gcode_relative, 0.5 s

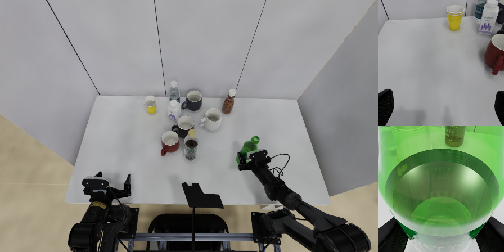R 270 -219 99, 85 28 -45, 31 -95 0, 60. L 111 306 199, 87 0 -50, -3 -100 -4, 100. Camera -90 47 921, 51 -1 -86, 3 -100 3

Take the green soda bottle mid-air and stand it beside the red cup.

T1 G91 G1 X-2.4 Y3.1 Z79.7 A-0.3 B0.3 C1.0 S19.6
T2 G91 G1 X28.5 Y-34.1 Z27.8 A-0.3 B0.2 C-13.3 S99.6
